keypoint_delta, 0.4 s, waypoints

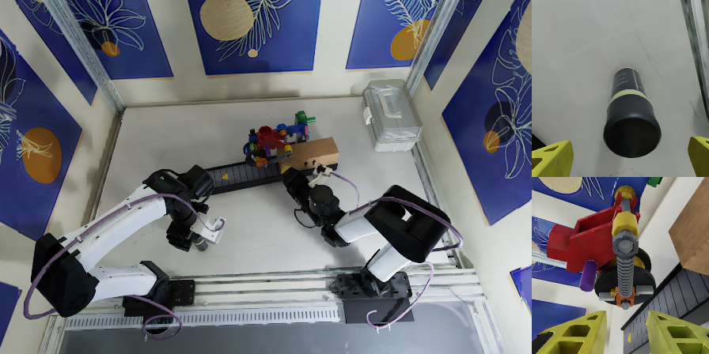R 38 786 507, -49 10 87, 34 94 8, 25. L -229 817 334, 0 100 1, -32 1 -95, 72. Camera 941, -3 85 53, 100 3 0

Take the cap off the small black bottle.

R500500500501503501498495500 L501520499501499504499500495
